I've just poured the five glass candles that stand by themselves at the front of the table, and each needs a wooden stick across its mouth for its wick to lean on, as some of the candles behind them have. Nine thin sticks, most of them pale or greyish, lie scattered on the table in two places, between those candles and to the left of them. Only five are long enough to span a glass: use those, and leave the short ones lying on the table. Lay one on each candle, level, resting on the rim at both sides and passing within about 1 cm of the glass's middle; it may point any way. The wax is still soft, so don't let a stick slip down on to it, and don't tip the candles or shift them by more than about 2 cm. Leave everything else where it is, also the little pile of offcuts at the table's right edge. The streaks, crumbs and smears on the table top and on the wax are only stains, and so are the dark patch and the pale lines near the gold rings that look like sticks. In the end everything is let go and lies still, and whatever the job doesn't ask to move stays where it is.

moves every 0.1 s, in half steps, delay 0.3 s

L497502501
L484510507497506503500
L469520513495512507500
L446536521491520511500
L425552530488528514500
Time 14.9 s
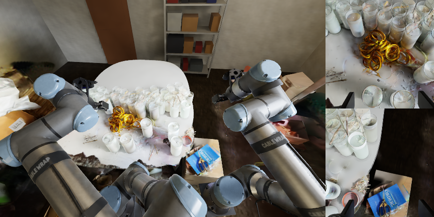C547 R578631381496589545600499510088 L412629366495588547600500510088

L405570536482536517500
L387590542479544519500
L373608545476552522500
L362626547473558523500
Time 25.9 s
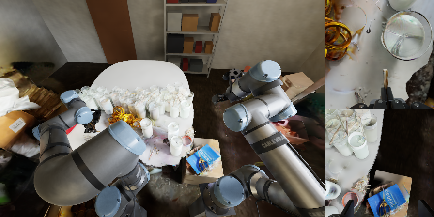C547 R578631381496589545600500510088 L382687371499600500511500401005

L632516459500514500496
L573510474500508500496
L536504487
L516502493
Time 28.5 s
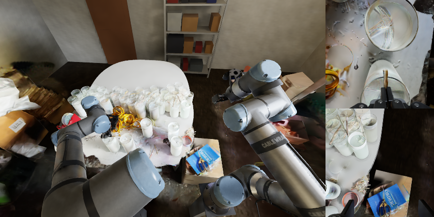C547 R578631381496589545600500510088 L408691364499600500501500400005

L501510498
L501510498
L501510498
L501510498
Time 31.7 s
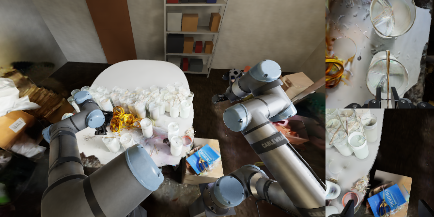C547 R578631381496589545600500510088 L402683366499600500502500400018

hold
hold
hold
L485506509500498500500
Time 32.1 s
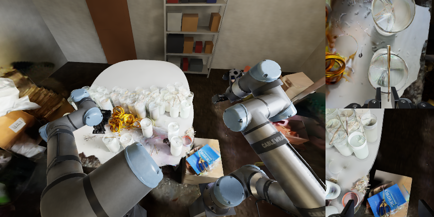C547 R578631381496589545600500510088 L400681366499600500502500400018

L449522529500492500500
L393550555500484500500
L330588581500474500500
L273630592500464500500
L309612575500470500500
L284644567500466500500
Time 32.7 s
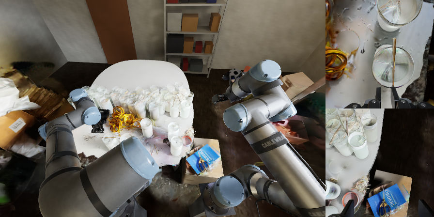C547 R578631381496589545600500510088 L395683369500600500504500400018

L274668554500466500500
L320640538500472500500
L318656526500472500500
L336652514500474500500
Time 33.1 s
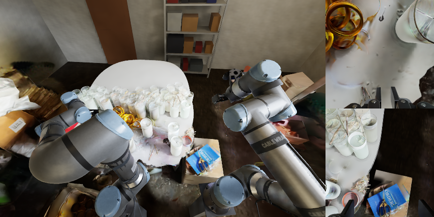C547 R578631381496589545600500510088 L370698379500600499518499402018

L363632506502478501500
L404598501502484501500
L442562500502490501500
L470534500
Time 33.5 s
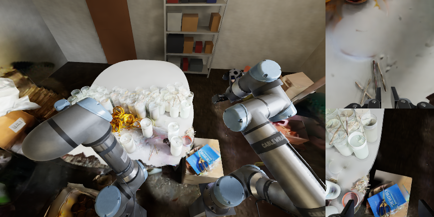C547 R578631381496589545600500510088 L350714383500600499528499404018

L485516500
L494506500
hold
hold
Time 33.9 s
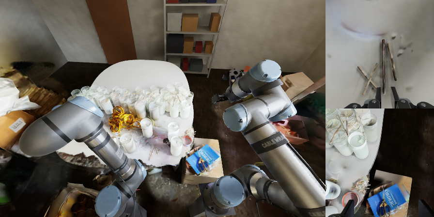C547 R578631381496589545600500510088 L339725383500600500534500406018

hold
hold
hold
hold
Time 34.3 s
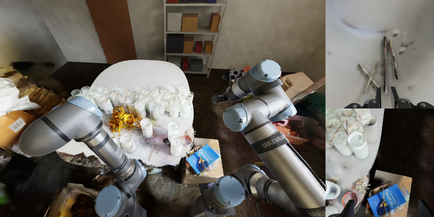C547 R578631381496589545600500510088 L337726383500600500535500406018

hold
hold
hold
hold
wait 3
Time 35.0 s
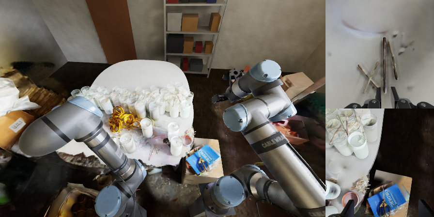C547 R578631381496589545600500510088 L338726383500600500535500406018

L501508503
L505512504
L507516503
L509518504
L509518504
L507518503
L507518503
L506516502
L506514502
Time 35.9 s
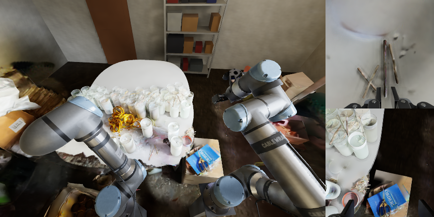C547 R578631381496589545600500510088 L339728384500600500535500406018

L506514502
L506512502
L506512502
L504510502
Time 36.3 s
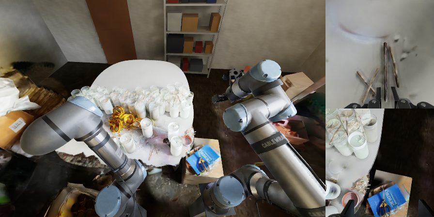C547 R578631381496589545600500510088 L340729384500600500535500406018

L504508502
L504508502
L502510501
L502510501
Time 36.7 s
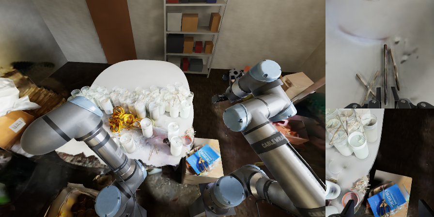C547 R578631381496589545600500510088 L340730385500600500535500406018

L502510501
L502510501
L502508501
L502508501
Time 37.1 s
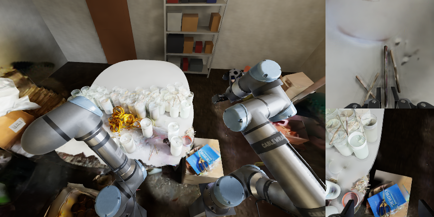C547 R578631381496589545600500510088 L341731385500600500535500406018

L502508501
L500506500
L500504500
hold
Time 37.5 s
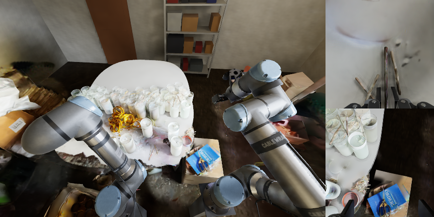C547 R578631381496589545600500510088 L341732385500600500535500406018

hold
hold
L500500500498498499483
L500500500500498500483
L500500500500498500483
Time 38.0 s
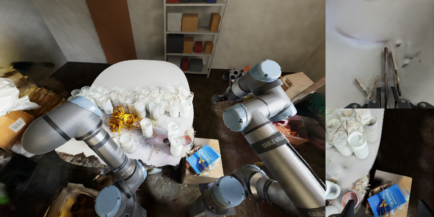C547 R578631381496589545600500510088 L341733385500600500535500406018

hold
L497498501500500500495
L498498499
L498486499
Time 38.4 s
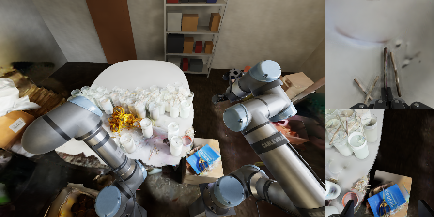C547 R578631381496589545600500510088 L341733385500600500535500406005

L500474500
L500462500
L500458500
L500468500
L500478500
L500488500
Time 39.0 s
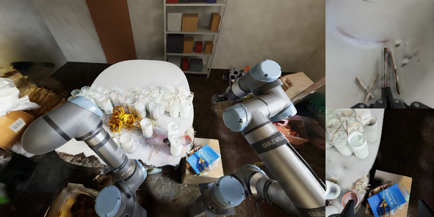C547 R578631381496589545600500510088 L341731385500600500535500406004

L500492500
L500496500
hold
hold
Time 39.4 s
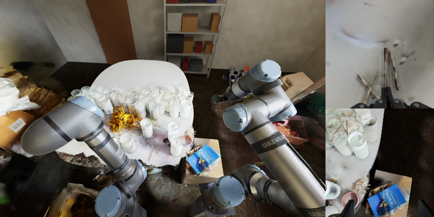C547 R578631381496589545600500510088 L341728385500600500535500406004

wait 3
L519486506500506500496
L571450521500524500496
L651402537500552500496
L737354540500580500496
L710374531500570500496
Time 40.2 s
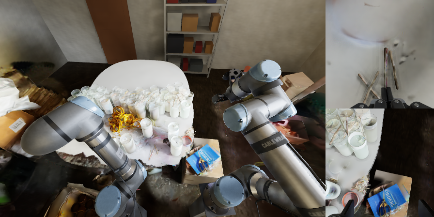C547 R578631381496589545600500510088 L342727385500600500534500406004

L761354513500586500496
L696394501498564499496
L737380481498578499496
L680412479498560499496
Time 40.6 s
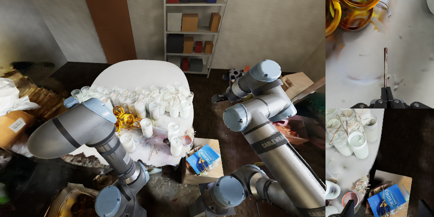C547 R578631381496589545600500510088 L363713390499600500509500400004

L710402459500570500496
L707408445500572500496
L683422444500564500496
L634446454500546500496
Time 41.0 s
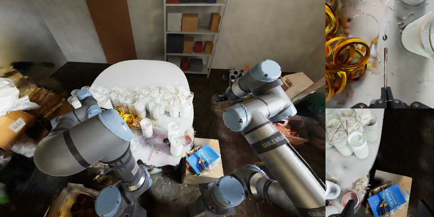C547 R578631381496589545600500510088 L389699389500600500480500402004

L583468467498528499496
L544484482498516499496
L522494489498508499496
L511498494
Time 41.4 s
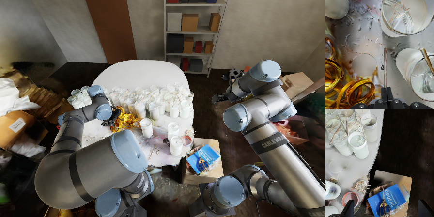C547 R578631381496589545600500510088 L409689384499600500457500410004

L506500496
L503502497
hold
hold
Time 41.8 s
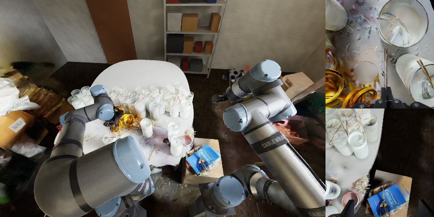C547 R578631381496589545600500510088 L414687382500600500451500413004

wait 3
L532504470500512500496
L592514408500538500496
L620522377502552501496
L606520390502546501496
L574516420500534500496
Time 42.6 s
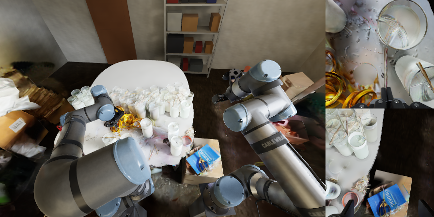C547 R578631381496589545600500510088 L415688381500600499450499413004

L542510455500520500496
L523506477500510500496
L511502489
L505500493
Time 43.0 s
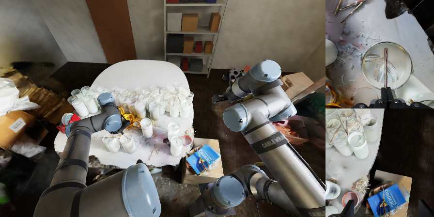C547 R578631381496589545600500510088 L428690368499600500435500424004

hold
hold
hold
hold
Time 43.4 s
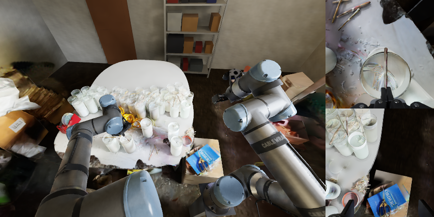C547 R578631381496589545600500510088 L430690366499600500432500427004

hold
L499502502
L499504502
L499506502
L499508502
L500510500
L501510498
L501510498
L501510498
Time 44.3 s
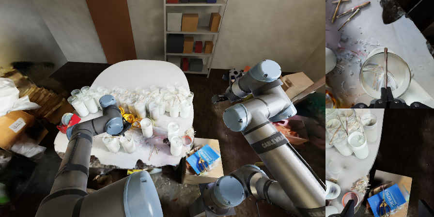C547 R578631381496589545600500510088 L430691366499600500432500427004

L501510498
L500510500
L500510500
L500510500
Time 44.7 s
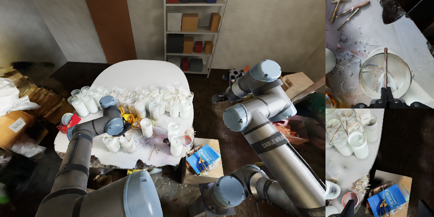C547 R578631381496589545600500510088 L430692366499600500432500426004

L500510500
L500508500
L500504500
L500504500
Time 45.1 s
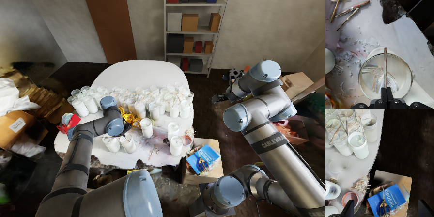C547 R578631381496589545600500510088 L430693366499600500432500426004

L501502498
hold
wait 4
L499498502500500500514
L499498502500500500514
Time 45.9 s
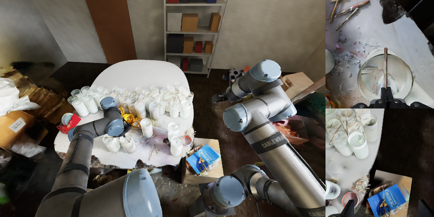C547 R578631381496589545600500510088 L430694365499600500432500426004

L499498502500500500514
L500498500500500500514
L500488500
L500476500
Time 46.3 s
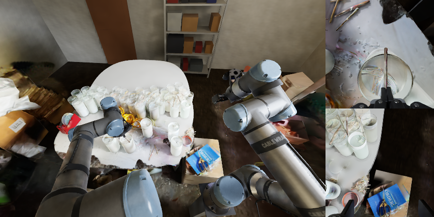C547 R578631381496589545600500510088 L430694365499600500432500426009

L509468499
L517464496
L524462495
L529462493
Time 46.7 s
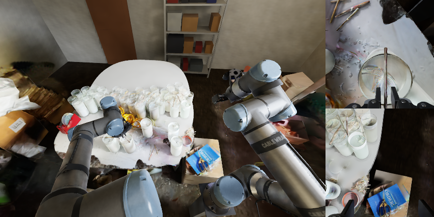C547 R578631381496589545600500510088 L430693365499600500432500426018

L530462491
L532462491
L525470493
L527470492
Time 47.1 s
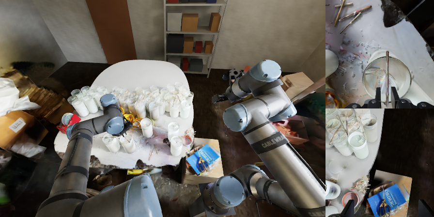C547 R578631381496589545600500510088 L433688365499600500432500426018

L527470492
L529468493
L532464491
L532464491
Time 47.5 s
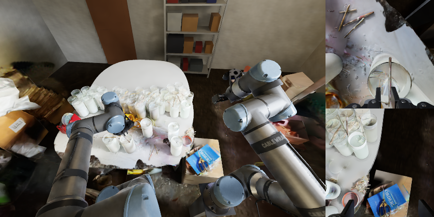C547 R578631381496589545600500510088 L436684364499600500432500426018

L532462490
L525470491
L527470492
L527470492
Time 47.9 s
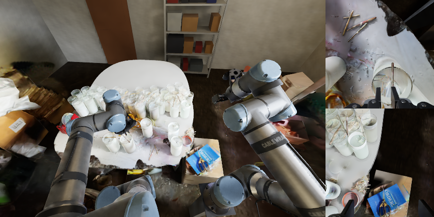C547 R578631381496589545600500510088 L439680363499600500432500426018

L529468493
L530464491
L532464491
L532462491
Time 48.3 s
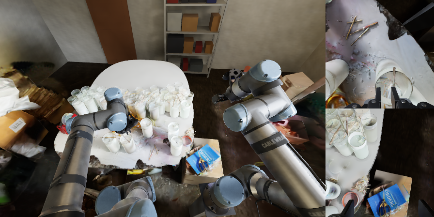C547 R578631381496589545600500510088 L443676362499600500432500426018

L526470494
L518478494
L510488496
L505494498
